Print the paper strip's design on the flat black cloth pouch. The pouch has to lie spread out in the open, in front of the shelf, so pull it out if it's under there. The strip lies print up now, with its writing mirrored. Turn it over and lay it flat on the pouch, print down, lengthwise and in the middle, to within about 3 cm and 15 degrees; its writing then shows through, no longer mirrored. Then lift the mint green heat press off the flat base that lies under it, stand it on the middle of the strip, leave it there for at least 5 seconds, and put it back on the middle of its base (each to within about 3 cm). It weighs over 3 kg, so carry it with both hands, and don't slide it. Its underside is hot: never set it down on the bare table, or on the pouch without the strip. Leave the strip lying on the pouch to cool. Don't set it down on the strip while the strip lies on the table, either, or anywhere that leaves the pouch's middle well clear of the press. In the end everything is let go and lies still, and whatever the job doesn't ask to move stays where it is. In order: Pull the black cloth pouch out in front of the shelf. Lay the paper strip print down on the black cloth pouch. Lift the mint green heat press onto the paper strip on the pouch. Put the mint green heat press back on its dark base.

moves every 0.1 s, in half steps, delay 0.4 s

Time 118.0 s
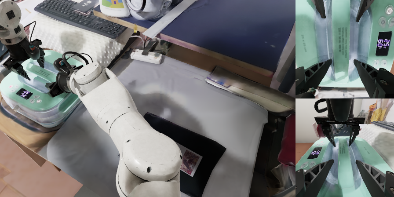C553 R417650380426546549555500584048e502599283 L396654392499600499452499412048e364561325

R499504496500498500466 L499500498500500500468
R499504496
R497504497
R499504496
R499504498
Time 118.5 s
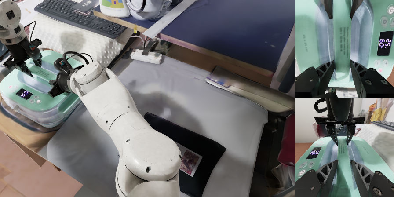C553 R417650380426546548555500584035e502599283 L396654392500600500452500412034e364561325

R497504499
R497504499
R499504498
R499504496
R499502498
L500498500
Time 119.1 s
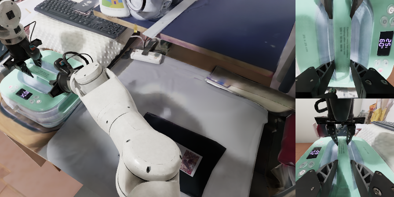C553 R417650380426546548554500584035e502599283 L396654392500600500452500412034e364561325

R499500498
R500496500 L503496501
R500492500 L503492501
R501488502 L503490503
R501480504 L504484505
R503472507 L505480509
R504466509 L506474510
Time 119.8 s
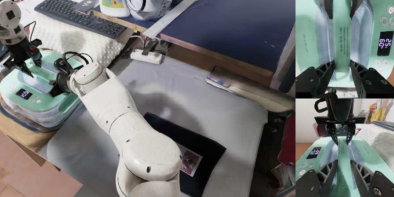C553 R417650380426547548554500584035e502599283 L396653392499600500452499412034e364561325

R502458510 L505468513
R501456508 L504466511
R498456507 L504466509
R499460509 L502468510
R499462509 L502472512e499486496
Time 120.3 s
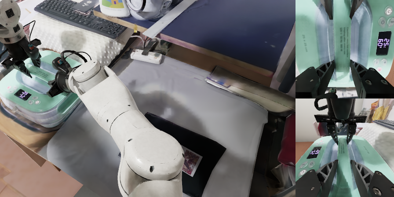C553 R417648379426549547554501584034e503598283 L395651391499600498452497412034e364560324

R501466508 L504476511e502484499
R502468510 L505478513
R502470512 L506480515
R502474512 L506484515
R502474512 L506484515
